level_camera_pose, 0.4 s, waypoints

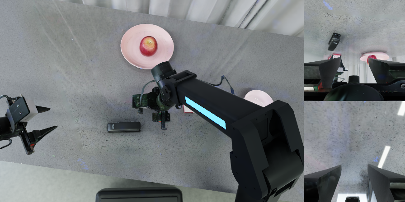R 56 661 197, -21 98 1, 0 1 -100, 46. L -271 565 136, 66 64 39, -51 1 86, 60. Camera 715, 6 94 33, 100 -6 0
R514665299479598501500501400046 L432641284566564539449501586060

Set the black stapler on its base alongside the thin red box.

R476664285446584499503500400054
